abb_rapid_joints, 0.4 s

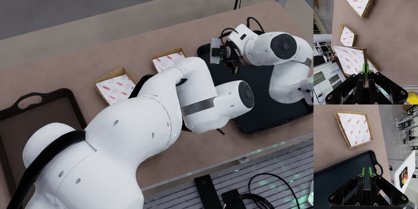R joints -22 -14 40 -154 -38 182 -17, 506 -216 97, 61 7 -79, 77 -26 58, 17. L joints 1 0 -63 -131 38 111 -39, 333 76 94, 41 45 -79, -53 -59 -61, 7. Camera -222 307 1134, 50 -19 -84, -34 -94 1
T_ROB_R: MoveAbsJ [-21.9,-13.8,40.1,-153.9,-38.2,182.2,-16.7], vmax, fine, tool0;
T_ROB_R: g_MoveTo 16.9;
T_ROB_L: MoveAbsJ [1.0,-0.3,-63.1,-130.9,38.4,111.1,-39.5], vmax, fine, tool0;
T_ROB_L: g_MoveTo 7.0;

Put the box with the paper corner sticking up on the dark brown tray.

T_ROB_R: MoveAbsJ [-39.5,-19.4,65.8,-151.5,-42.4,182.6,-7.4], vmax, fine, tool0;
T_ROB_R: g_MoveTo 17.4;
T_ROB_L: MoveAbsJ [1.6,-17.3,-51.7,-142.0,19.2,115.5,-32.0], vmax, fine, tool0;
